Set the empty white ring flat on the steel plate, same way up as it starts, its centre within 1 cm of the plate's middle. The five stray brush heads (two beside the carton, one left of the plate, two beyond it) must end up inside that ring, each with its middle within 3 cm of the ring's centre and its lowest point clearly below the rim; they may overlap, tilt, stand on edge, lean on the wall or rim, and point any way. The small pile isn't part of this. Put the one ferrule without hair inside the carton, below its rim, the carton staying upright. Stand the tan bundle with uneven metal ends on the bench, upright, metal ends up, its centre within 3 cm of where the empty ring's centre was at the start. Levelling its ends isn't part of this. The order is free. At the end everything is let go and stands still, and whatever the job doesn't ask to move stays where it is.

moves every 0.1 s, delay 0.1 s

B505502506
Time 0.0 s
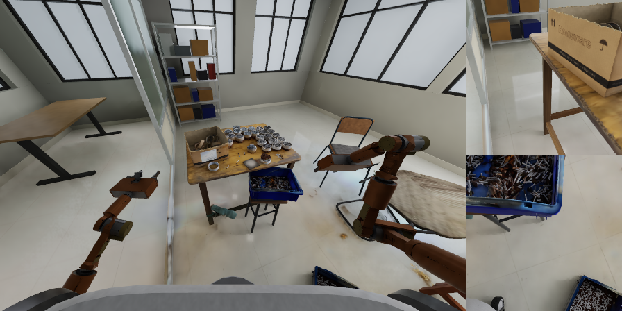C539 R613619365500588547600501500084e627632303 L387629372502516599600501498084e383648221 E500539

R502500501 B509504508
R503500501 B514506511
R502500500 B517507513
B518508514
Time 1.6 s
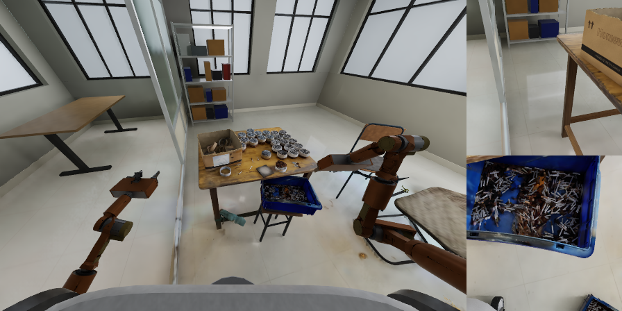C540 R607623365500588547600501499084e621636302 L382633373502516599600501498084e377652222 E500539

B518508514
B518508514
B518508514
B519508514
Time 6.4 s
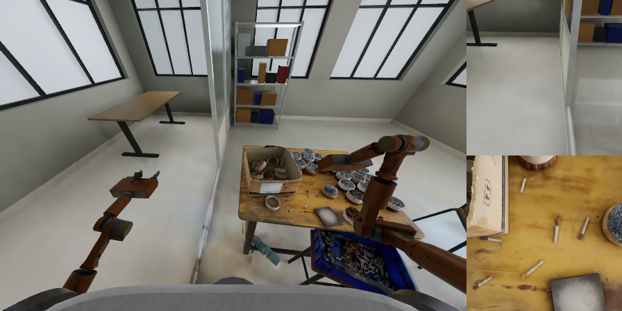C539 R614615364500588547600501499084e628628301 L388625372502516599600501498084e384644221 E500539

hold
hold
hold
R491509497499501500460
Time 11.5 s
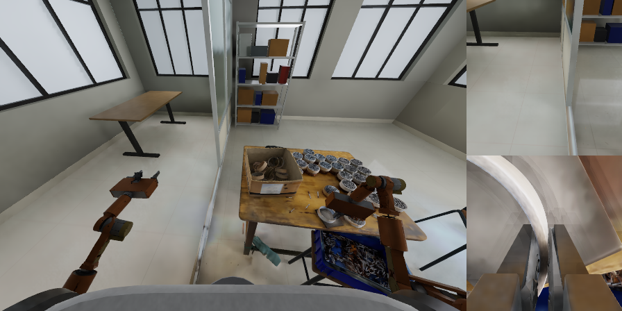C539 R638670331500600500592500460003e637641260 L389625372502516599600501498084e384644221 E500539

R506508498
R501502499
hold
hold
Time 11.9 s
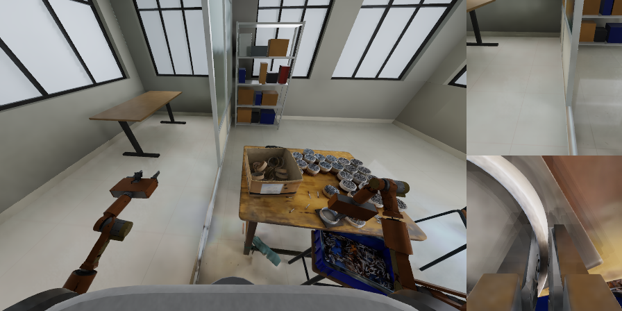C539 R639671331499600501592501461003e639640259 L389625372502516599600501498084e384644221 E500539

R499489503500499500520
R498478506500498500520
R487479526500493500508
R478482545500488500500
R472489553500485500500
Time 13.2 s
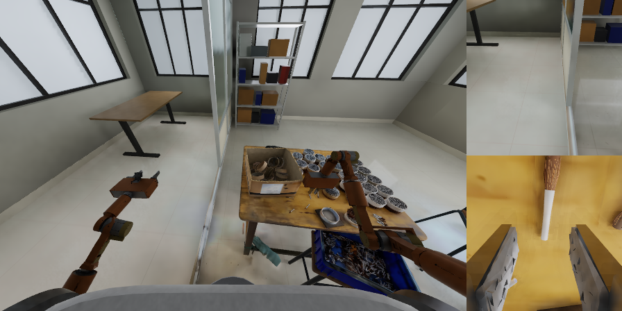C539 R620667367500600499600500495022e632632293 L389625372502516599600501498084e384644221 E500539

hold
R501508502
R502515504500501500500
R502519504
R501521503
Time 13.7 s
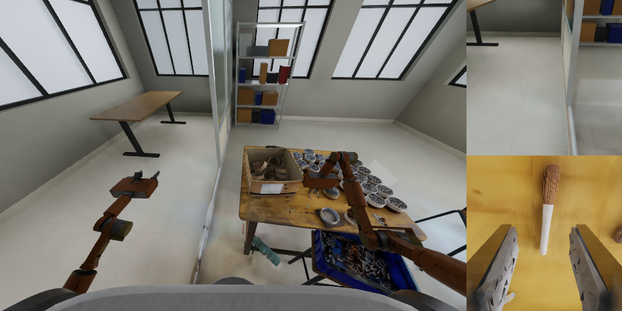C539 R621671369500600500600500494022e631632293 L389625372502516599600501498084e384644221 E500539

R501517502
R501513501
R500506500
hold
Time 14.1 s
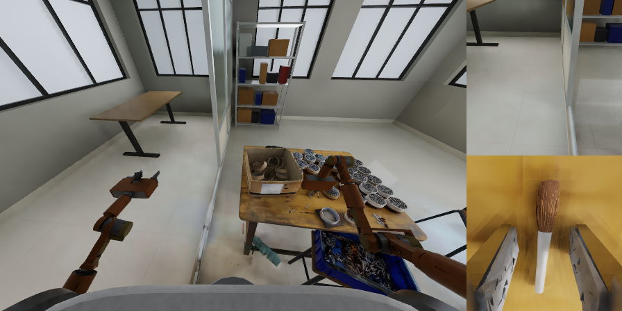C539 R621676370500600500600500494022e631633292 L389625372502516599600501498084e384644221 E500539

hold
hold
R500501500500500500483
R500501500500501500483
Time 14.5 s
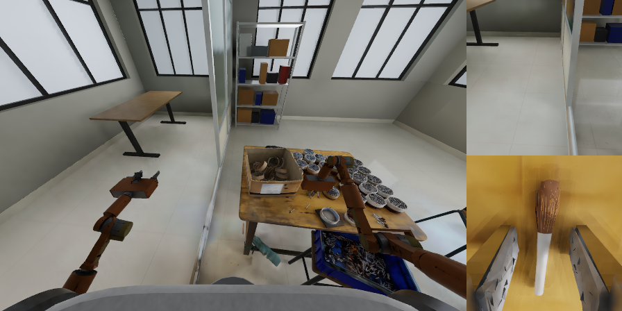C539 R621676370500600500600500494009e631633291 L389625372502516599600501498084e384644221 E500539

hold
hold
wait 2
R500486500500500500496
R500472500
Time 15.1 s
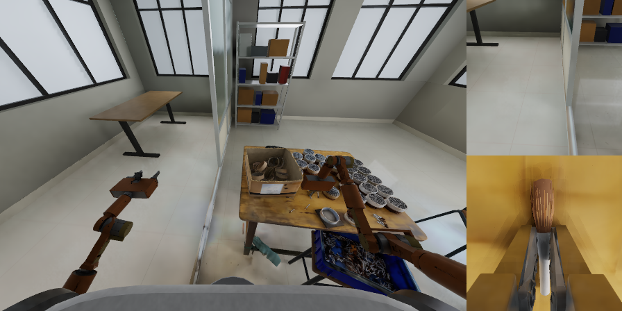C539 R621676368500600499600500494004e631633291 L389625372502516599600501498084e384644221 E500539

R505469481501507500500
R512468463501515500507
R514484453500530500500
R514497454500544500500
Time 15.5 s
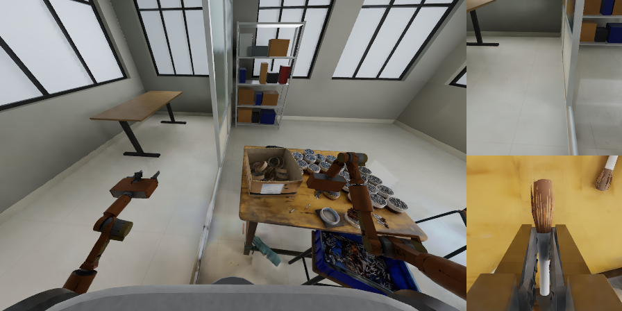C539 R625663357500600501595500468004e631636286 L389625372502516599600501498084e384644221 E500539

R513502451499547501500
R514501450500546500500
R512511457500526500500
R509521465500507500500
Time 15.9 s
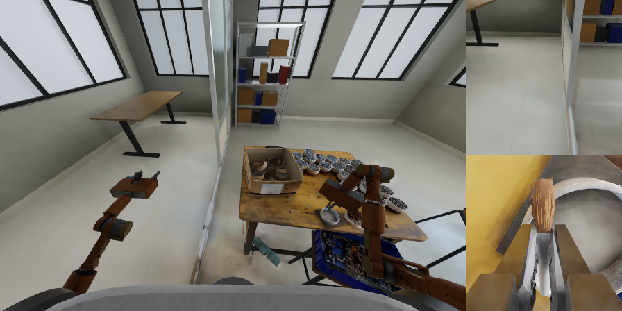C539 R631665338500600500561500421004e625642271 L389625372502516599600501498084e384644221 E500539

R506523481
R501523493
R500513499
R500503499
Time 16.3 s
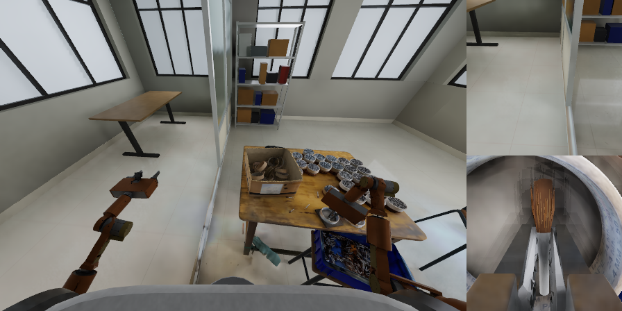C539 R632673333500600500560500420004e624644262 L389625372502516599600501498084e384644221 E500539

hold
hold
R497489501500500501518
R495478502500500500518
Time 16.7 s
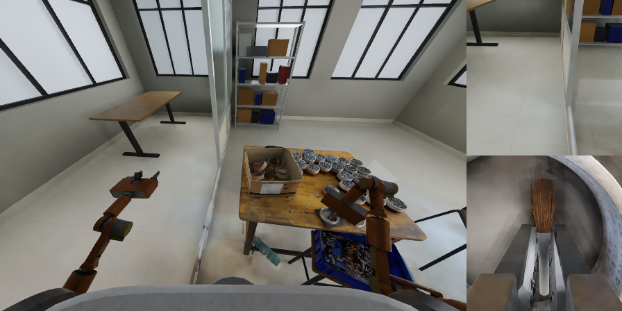C539 R631672332500600499561499420016e623644263 L389625372502516599600501498084e384644221 E500539

R476476507500500500506
R458478510
R446486512
R443494513
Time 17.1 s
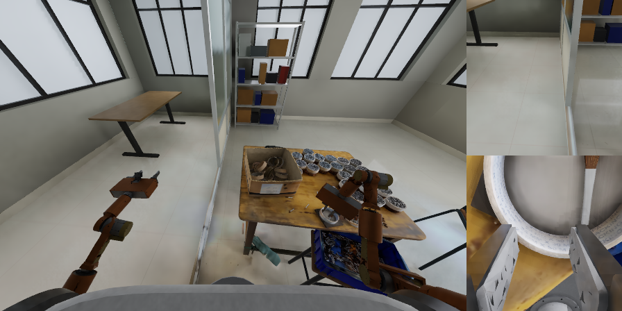C539 R617663336500600500560500420022e616644270 L389625372502516599600501498084e384644221 E500539

R441498513
R441499513
R445500512
R450501511
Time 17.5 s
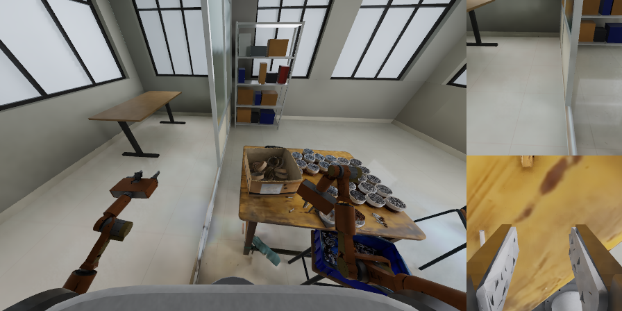C539 R593663340500600499560499420022e602643275 L389625372502516599600501498084e384644221 E500539

R464506508
R477509505
R489506502
R497502500e504500500
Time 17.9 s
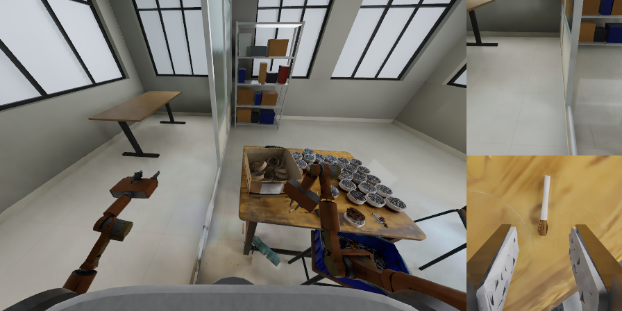C539 R583665343500600500561500421022e594643277 L389625372502516599600501498084e384644221 E500539

Re506500501
hold
hold
hold
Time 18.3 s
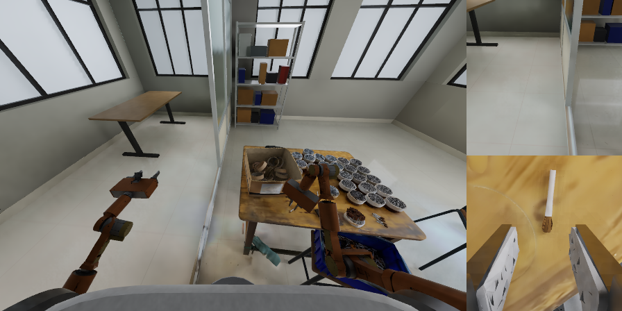C539 R582665343500600500561500421022e595643276 L389625372502516599600501498084e384644221 E500539

R502508501500502500500
R504516501500505500500
R504520500500506500500
R504522500500506500500
R502518500500503500500
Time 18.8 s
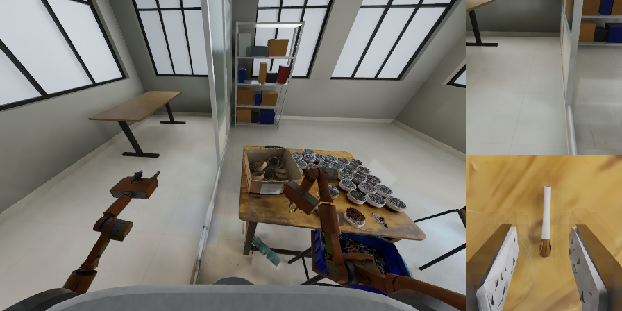C539 R584673344500600500554500416022e595644273 L389625372502516599600501498084e384644221 E500539

R501514499e510502494
R500507499e510501498
R501502499
hold
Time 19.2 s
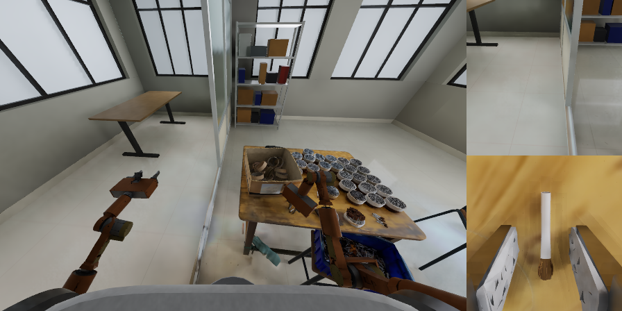C539 R583676344499600500554501416022e597644271 L389625372502516599600501498084e384644221 E500539

hold
R500501500500500500484
R501501500500500500484
R503500500
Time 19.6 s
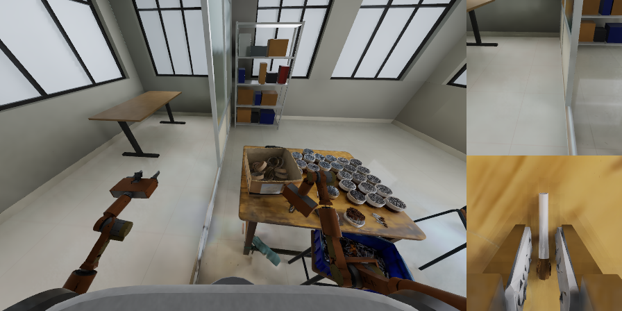C539 R584676344499600501554501416004e597644271 L389625372502516599600501498084e384644221 E500539

hold
hold
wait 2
R502487500500500500496
R503475500
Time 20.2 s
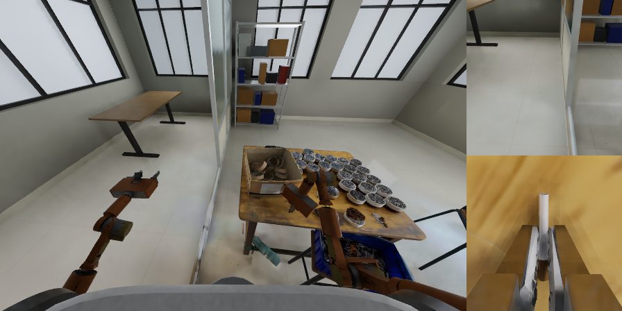C539 R584675342500600499554499416003e598644272 L389625372502516599600501498084e384644220 E500539

R523470497
R543470493
R557481491
R561493489500501500507
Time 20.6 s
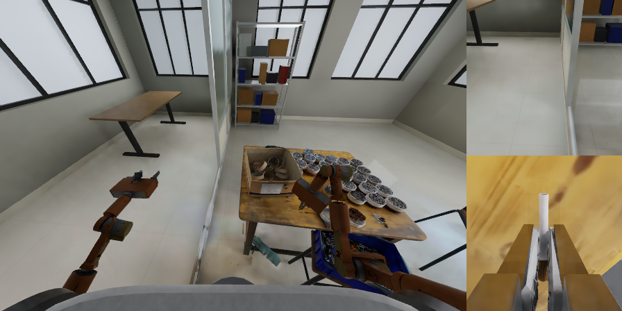C539 R599663341499600501554501416003e607643275 L389625372502516599600501498084e384644221 E500539

R562499488
R561500488
R551509491
R540517495
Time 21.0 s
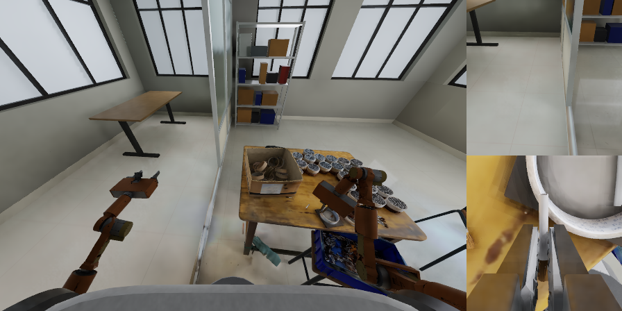C539 R624664337500600500553501415003e621643270 L389625372502516599600501498084e384644221 E500539

R521520498
R506520501
R500512501
R500504500
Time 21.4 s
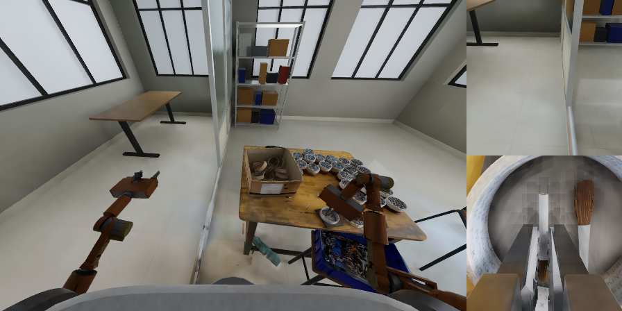C539 R629672336499600500553500415003e625643266 L389625372502516599600501498084e384644221 E500539

hold
hold
R499488500500497499521
R499478499501495499521
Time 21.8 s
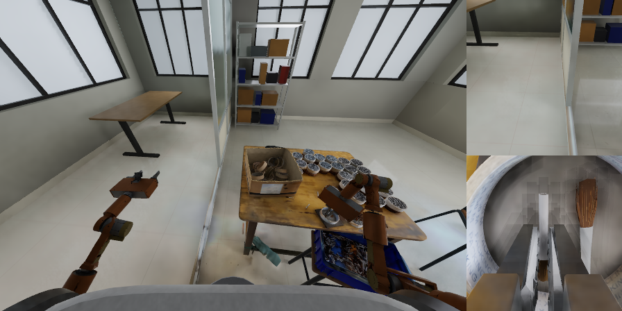C539 R629671335500600499554499416016e625643267 L389625372502516599600501498084e384644221 E500539

R481479511503486497507
R462483523504477496500
R456492528504475496500
R458499527504476496500
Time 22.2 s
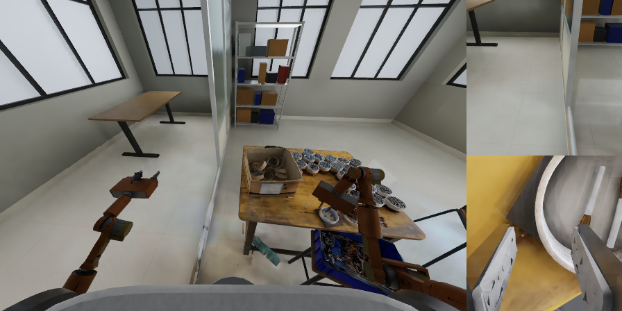C539 R617663343504600505576500434024e624642272 L389625372502516599600501498084e384644220 E500539

R470505519503484498500
R480509512502491499500
R491506505501496499500
R498501502
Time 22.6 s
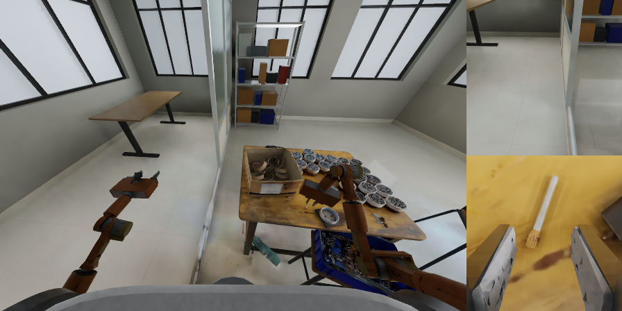C539 R607666349506599509586500448024e621642276 L389625372502516599600501498084e384644221 E500539

hold
hold
R501508501
R502516503
R503520502499501501500
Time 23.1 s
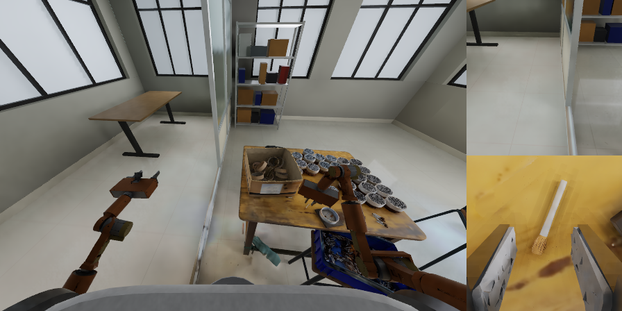C539 R608669350506599509585500448024e621642275 L389625372502516599600501498084e384644221 E500539

R502522502
R501518501
R500513500
R500507500
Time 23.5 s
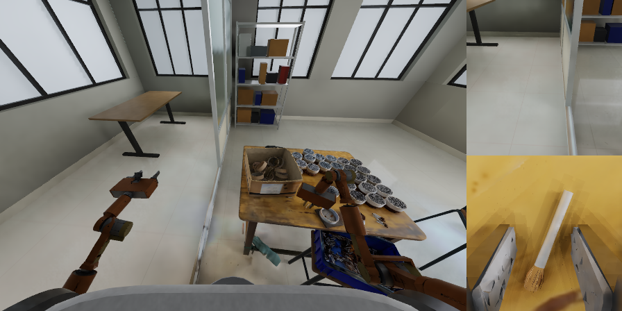C539 R608676351505599509585500447024e621643272 L389625372502516599600501498084e384644221 E500539

hold
hold
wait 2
R500501500500500500482
R500501500500500500482
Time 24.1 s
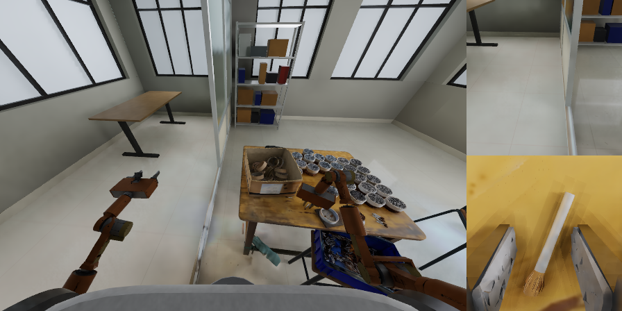C539 R609676351505599509585500447011e621643272 L389625372502516599600501498084e384644221 E500539

R501503497500500499495
hold
hold
hold
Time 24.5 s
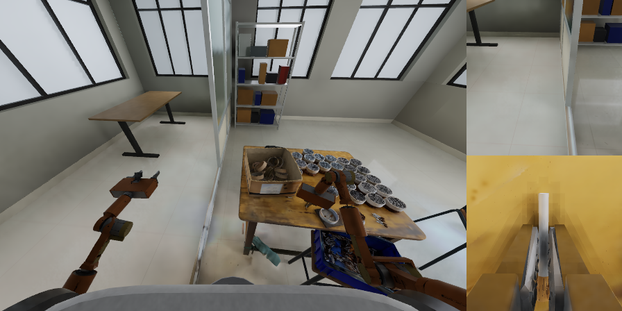C539 R609676352506599510585501448003e623643272 L389625372502516599600501498084e384644221 E500539

hold
R503492496499493501496
R505483492499485501500
R507481490499471500500
R508482491499459500500
R511485491498455500500
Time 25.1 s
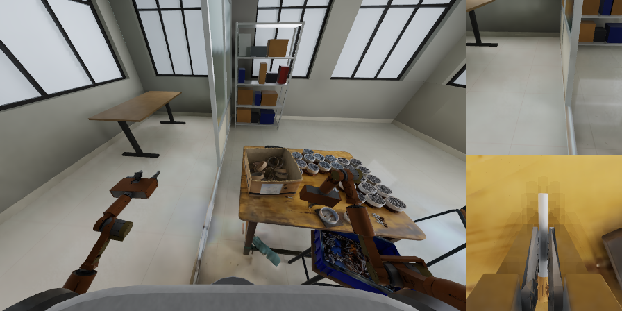C539 R610669347501600509599501487003e632640272 L389625372502516599600501498084e384644221 E500539

R512487491498455500507
R513490491499455499500
R514492491499456499500
R515494490498456499500
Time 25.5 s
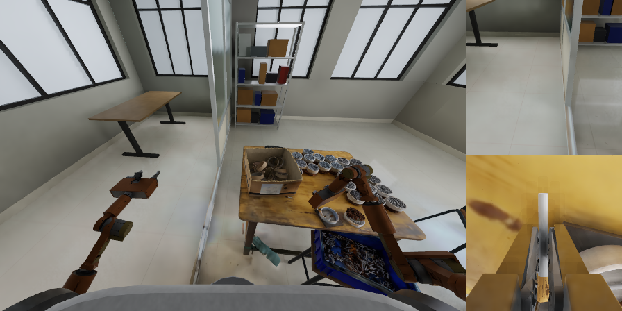C539 R615665343496600505585500553003e649633273 L389625372502516599600501498084e384644221 E500539

R515496491499455498500
R516498491499455498500
R516499490499456498500
R517501490500456498500
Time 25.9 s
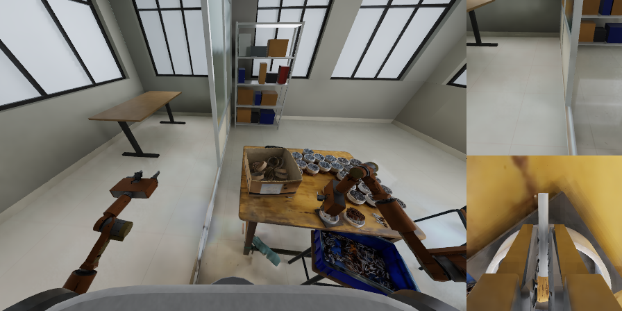C539 R621664339496600501532500595003e664624272 L389625372502516599600501498084e384644221 E500539

R517502490500455498500
R517506491500455498500
R516510491500456498500
R512514493500465498500
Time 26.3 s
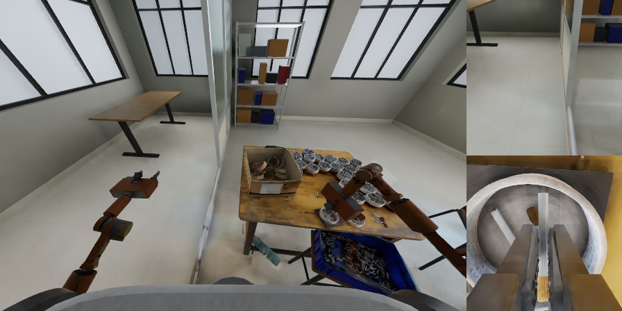C539 R627667335498600500464500593003e675616270 L389625372502516599600501498084e384644221 E500539

R507516496500474499500
R503510498500487499500
R501503499
hold
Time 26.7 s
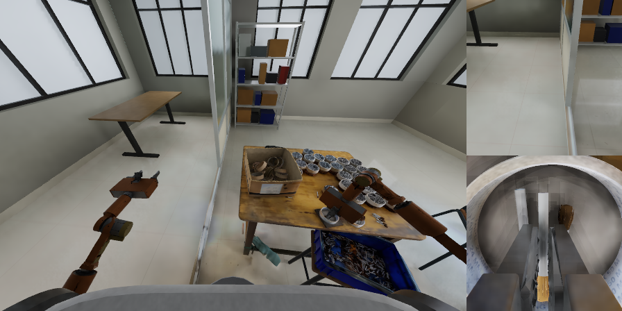C539 R629671333500600499443501582003e679612268 L389625372502516599600501498084e384644221 E500539

hold
R501489507501500500534
R502478515501501499534
R506481539502502497516
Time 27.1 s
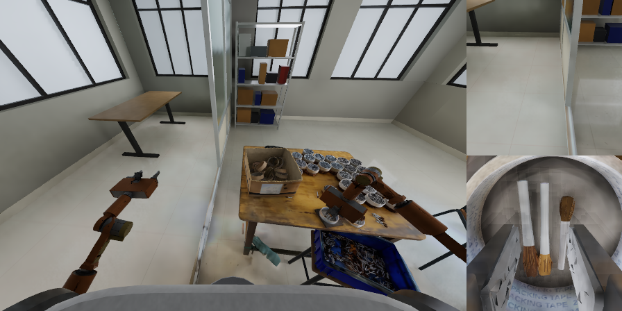C539 R630667336501600500444501583037e678612273 L389625372502516599600501498084e384644221 E500539

R508488560503502496500
R508494566504502495500
R507499563504502496500
R505505546502501497500
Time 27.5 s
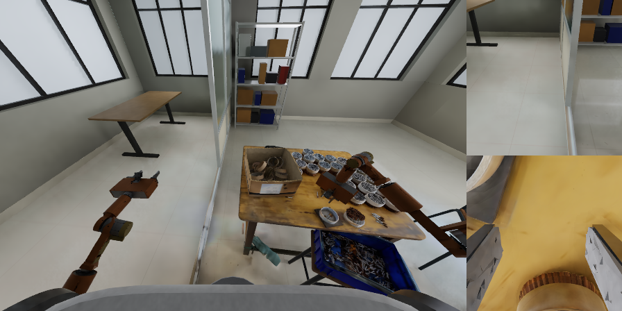C539 R634664361507600504447500585037e672611287 L389625372502516599600501498084e384644221 E500539

R502509530
R500506514
R500502504
hold
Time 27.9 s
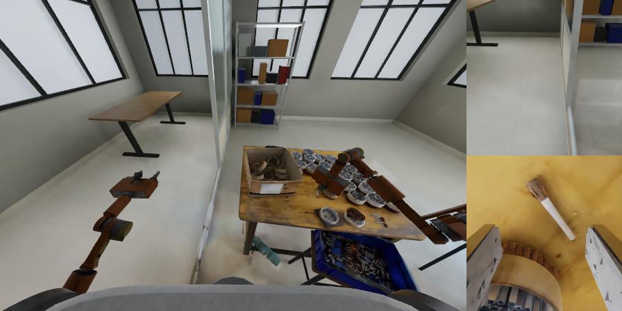C539 R635667369509599505447501585037e668611293 L389625372502516599600501498084e384644221 E500539

hold
R500512503501500500493
R500523506501499500493
R500524504
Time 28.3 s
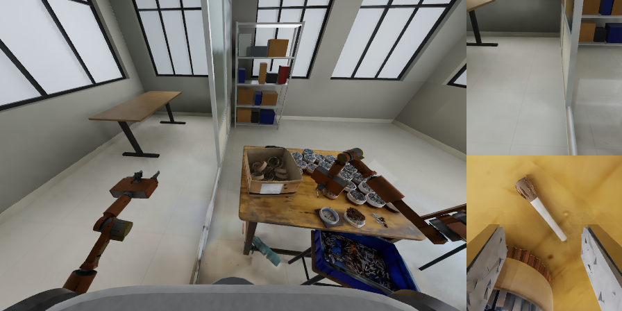C539 R634671371508599506446499584031e668612293 L389625372502516599600501498084e384644221 E500539

R499522501
R499512500
R500504500
hold
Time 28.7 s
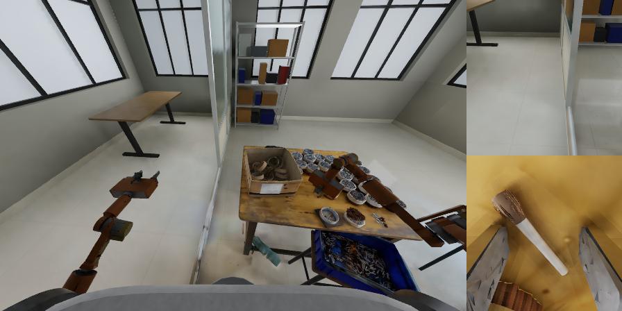C539 R634676371508599506446499584031e666614292 L389625372502516599600501498084e384644221 E500539

hold
R500500500500500500475
R500500500500500500475
R500501500500500500492
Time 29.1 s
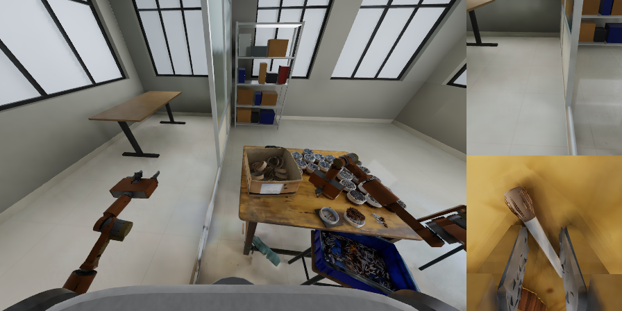C539 R635676371509599506445500584005e666614292 L389625372502516599600501498084e384644221 E500539

R500500499
hold
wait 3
R500487498500500500496
R499474497
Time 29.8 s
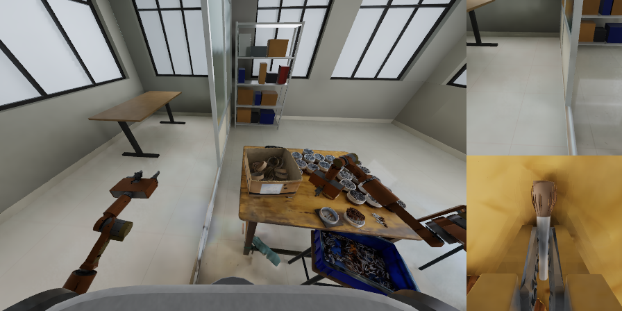C539 R634675370509599505445501584003e667613291 L389625372502516599600501498084e384644220 E500539

R497470476499500502500
R495470455498500504507
R496483442497500504500
R496496438497500504500
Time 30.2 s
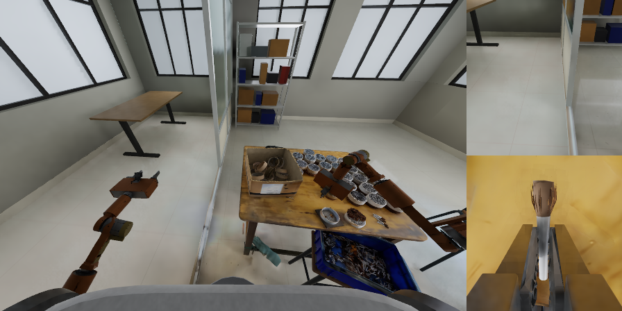C539 R632663355504600504446499584004e673612284 L389625372502516599600501498084e384644221 E500539

R497507445497500503500
R497513454498500502500
R498516472
R499518486499500501500
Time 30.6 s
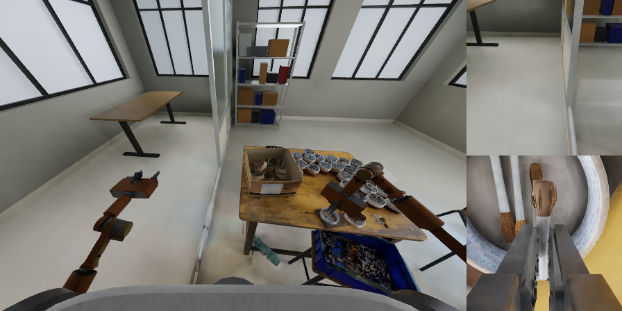C539 R631668335501600500445500584003e679612271 L389625372502516599600501498084e384644221 E500539

R500511494
R500504498
hold
hold
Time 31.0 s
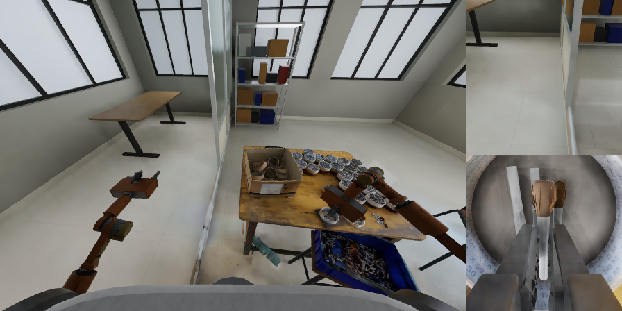C539 R631670335500600501446499584003e679612269 L389625372502516599600501498084e384644221 E500539

hold
R493489504500497500540
R486478507501495499540
R467481519503479497536
R449488530504465495514
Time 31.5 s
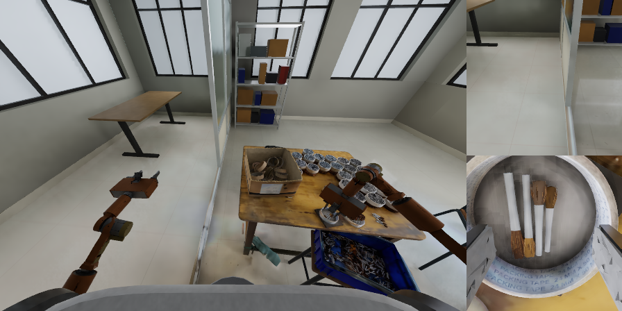C539 R625665338503600501434501575053e675613276 L389625372502516599600501498084e384644221 E500539

R440493536507458496500
R439497537508455496500
R442499533508459497500
R444499532507463499500
